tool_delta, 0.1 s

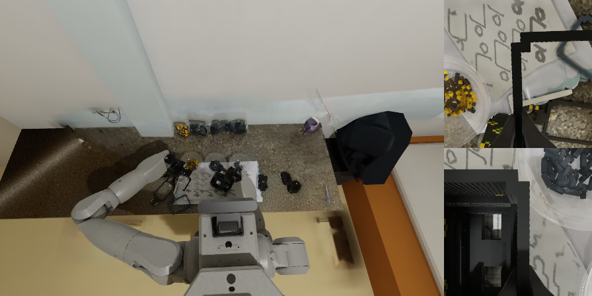R 29 1362 435, -37 91 19, 46 0 89, 7. L -246 1275 427, 23 97 -12, -46 0 -89, 5. Camera 1465, 0 90 43, 100 0 0

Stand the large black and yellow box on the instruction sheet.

R501494509500501500493 L500500500500500500495
